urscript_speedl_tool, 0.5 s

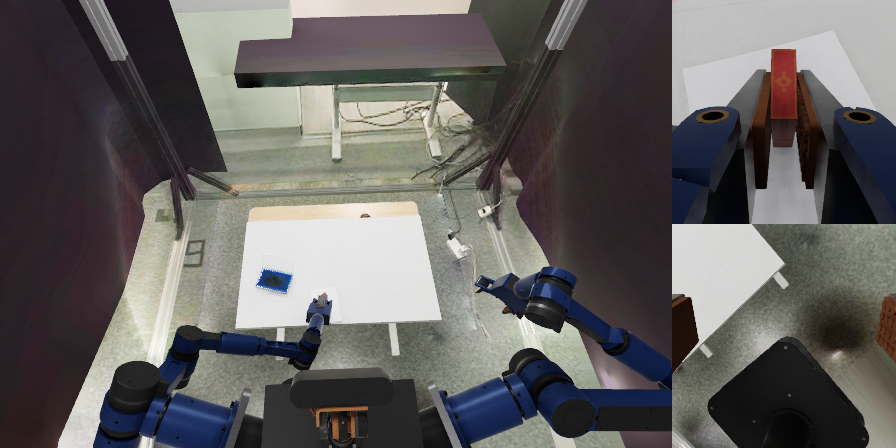R 422 983 430, -1 96 28, 76 19 -62, 75. L -53 1397 620, 9 68 73, 99 1 -13, 10. Camera 1434, 0 82 57, 100 0 0

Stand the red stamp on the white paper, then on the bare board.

speedl(in_tool([0.000, 0.000, 0.000, 0.00, 0.00, 0.00]), a=5) # right
rq_move(0) # right
speedl(in_tool([0.033, 0.019, -0.031, 0.00, 0.00, 0.00]), a=5) # left
rq_move(242) # left
